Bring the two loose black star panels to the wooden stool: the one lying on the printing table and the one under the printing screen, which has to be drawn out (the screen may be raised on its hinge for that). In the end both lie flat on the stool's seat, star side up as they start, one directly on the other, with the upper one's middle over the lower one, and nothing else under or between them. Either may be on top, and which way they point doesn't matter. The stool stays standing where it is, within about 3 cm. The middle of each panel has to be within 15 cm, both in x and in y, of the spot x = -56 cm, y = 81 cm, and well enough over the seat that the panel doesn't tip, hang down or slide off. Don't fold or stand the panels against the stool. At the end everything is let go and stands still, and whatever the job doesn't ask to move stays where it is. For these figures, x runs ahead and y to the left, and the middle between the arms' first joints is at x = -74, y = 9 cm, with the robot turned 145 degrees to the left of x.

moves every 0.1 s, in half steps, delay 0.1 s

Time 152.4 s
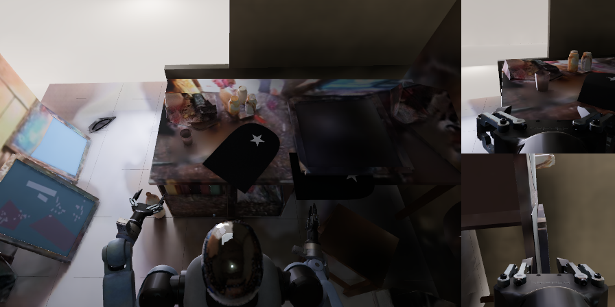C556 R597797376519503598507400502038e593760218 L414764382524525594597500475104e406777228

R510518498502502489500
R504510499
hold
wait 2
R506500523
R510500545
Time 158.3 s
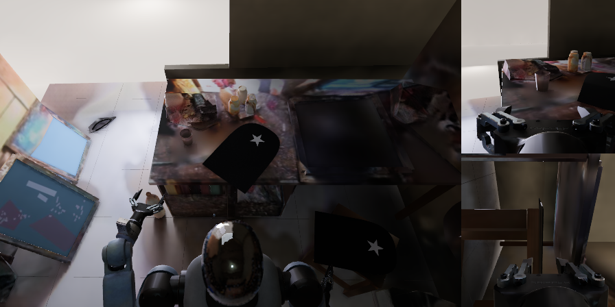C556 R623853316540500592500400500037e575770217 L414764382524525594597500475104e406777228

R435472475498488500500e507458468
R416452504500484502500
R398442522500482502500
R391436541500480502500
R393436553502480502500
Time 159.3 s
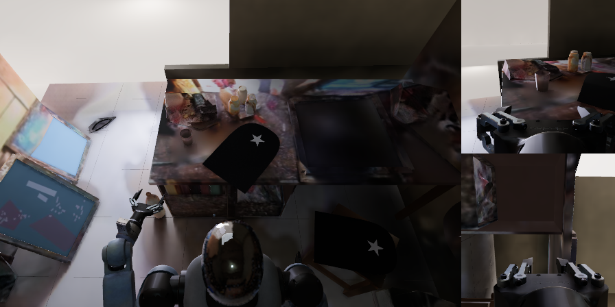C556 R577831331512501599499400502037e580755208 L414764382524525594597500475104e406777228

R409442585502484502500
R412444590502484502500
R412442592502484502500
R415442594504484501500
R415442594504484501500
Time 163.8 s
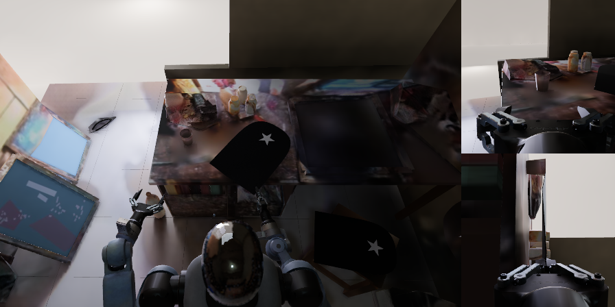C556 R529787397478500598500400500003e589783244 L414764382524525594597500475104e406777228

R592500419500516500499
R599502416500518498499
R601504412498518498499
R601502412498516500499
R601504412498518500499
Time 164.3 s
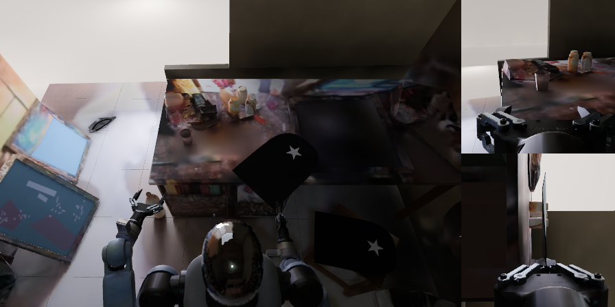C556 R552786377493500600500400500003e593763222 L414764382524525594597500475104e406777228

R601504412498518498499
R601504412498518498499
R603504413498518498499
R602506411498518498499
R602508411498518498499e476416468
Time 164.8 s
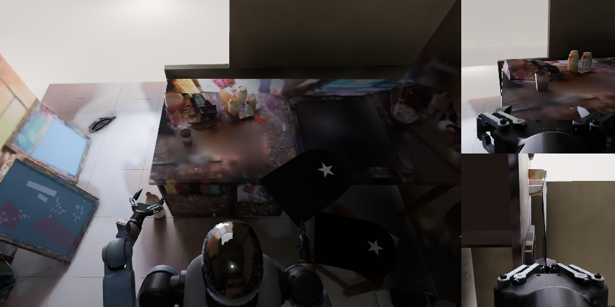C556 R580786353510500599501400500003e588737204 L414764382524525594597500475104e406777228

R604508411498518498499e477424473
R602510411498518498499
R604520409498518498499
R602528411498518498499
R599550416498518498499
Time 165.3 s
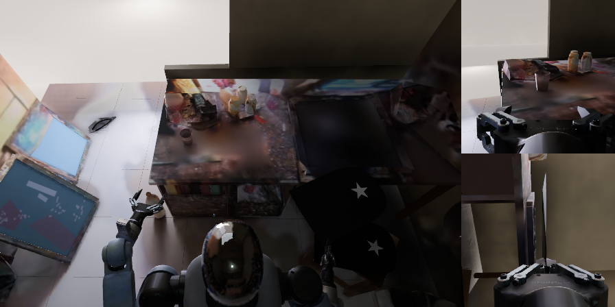C556 R606788331526500597501400500003e582722198 L414764382524525594597500475104e406777228

R592564419498516498499
R581588429498514498499
R571604439498514498499
R553620454498512500499
R541628465498508500499e511596529
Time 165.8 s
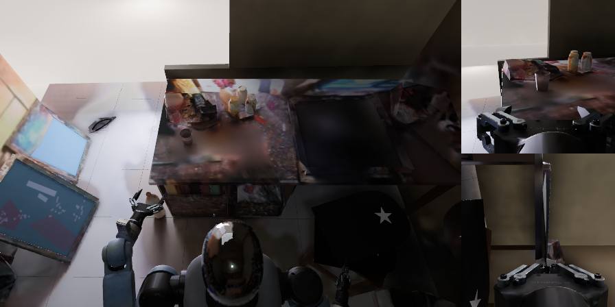C556 R626807313538500593500400500003e579731199 L414764382524525594597500475104e406777228

R527636477e511604539
R520638484
R510628490
R507618495
R504596497
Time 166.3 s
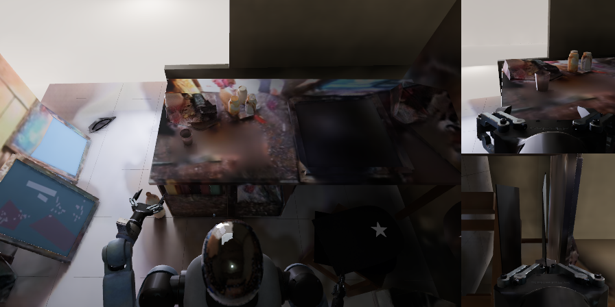C556 R631838309540500592500400500003e580755208 L414764382524525594597500475104e406777228

R502580498
R501556496
R500542498
R500522498
R498508500
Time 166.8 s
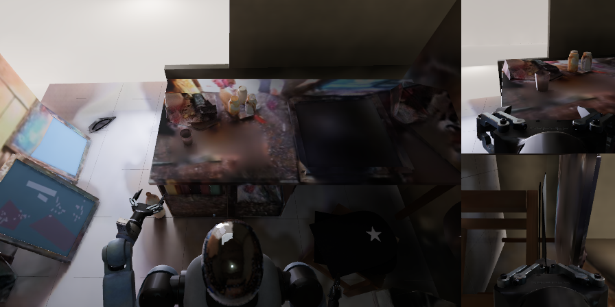C556 R631853309540501592500400501003e579768216 L414764382524525594597500475104e406777228

hold
hold
hold
R498502498500502500536
R498502498500502500536
R498500498500500500528
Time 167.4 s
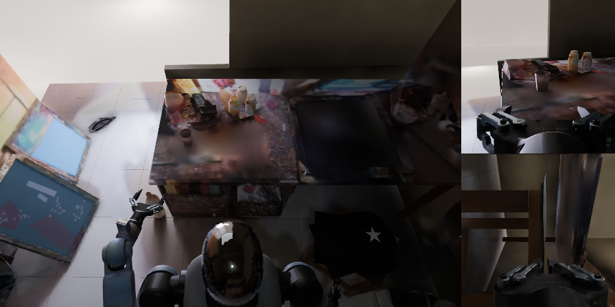C556 R631854309541501591500400501018e578768216 L414764382524525594597500475104e406777228

R500500500500500500510
R493500483
R486500466
R476504443
R472504434
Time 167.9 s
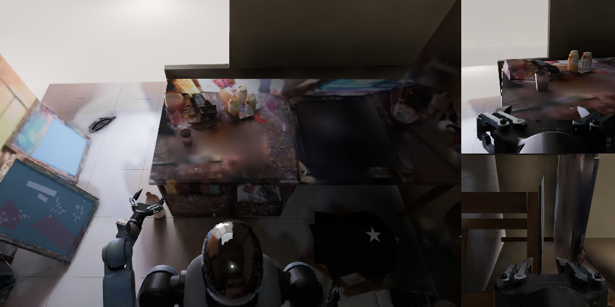C556 R629853305541500591500400500037e577767215 L414764382524525594597500475104e406777228

R475488437
R479472447
R485454462
R490446475e485450462
R496454487e487460470
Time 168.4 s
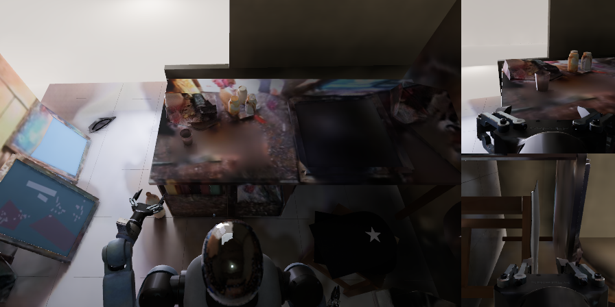C556 R624847293540501591500400501037e574760208 L414764382524525594597500475104e406777228

R496466490
R499482496
R501494496
hold
R501500496
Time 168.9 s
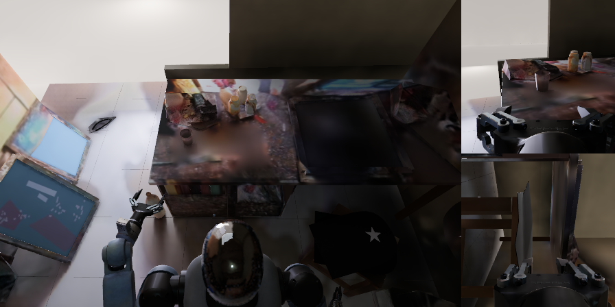C556 R623841291540501592500400501037e573754204 L414764382524525594597500475104e406777228

hold
hold
hold
hold
hold
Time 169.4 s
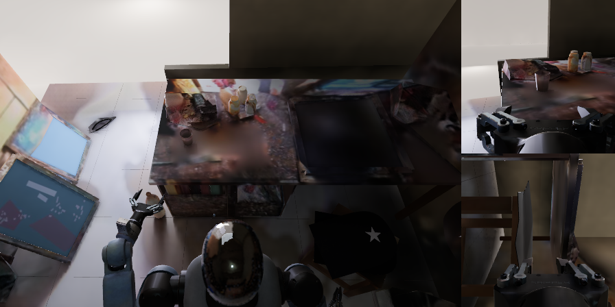C556 R623841291541501591500400501037e573754204 L414764382524525594597500475104e406777228

hold
hold
hold
hold
hold
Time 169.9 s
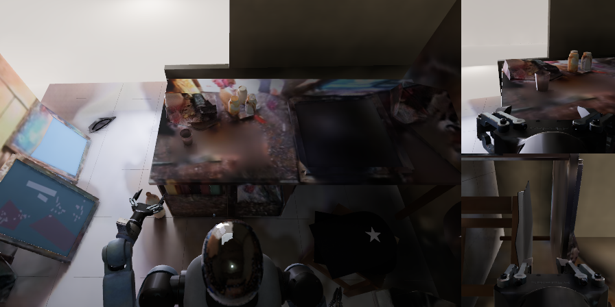C556 R623841291541501591500400501037e573754204 L414764382524525594597500475104e406777228

hold
hold
hold
hold
hold
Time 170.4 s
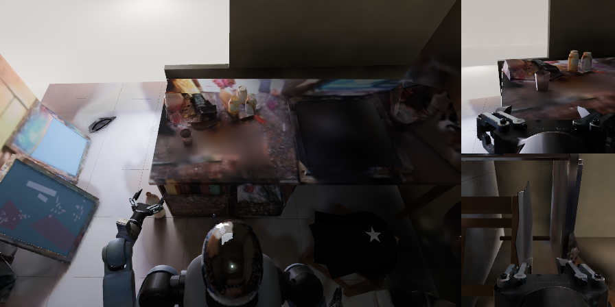C556 R623841291541501591500400501037e573754204 L414764382524525594597500475104e406777228

done
